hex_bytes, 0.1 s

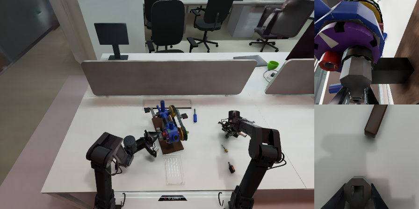R 491 875 553, 31 87 38, 77 0 -64, 32. L 15 764 467, 84 4 54, -2 100 -5, 17. Camera 890, 0 74 67, 100 0 0

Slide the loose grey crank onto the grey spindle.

8587E077984B80C7F2FFF800800800800800800FFF
